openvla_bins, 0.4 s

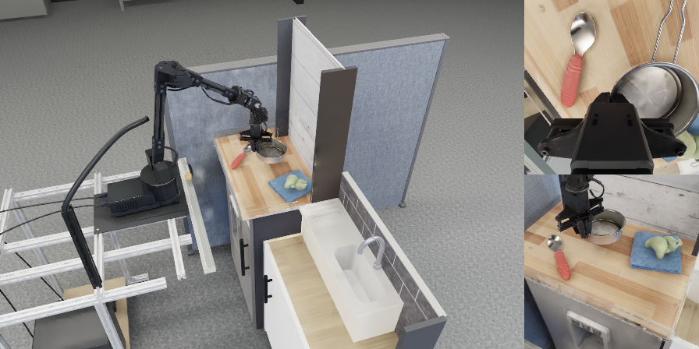R -18 -83 1356, 3 75 66, 99 6 -11, 6. Camera 878, -1 -76 -65

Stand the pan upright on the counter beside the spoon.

135 134 141 127 89 96 0
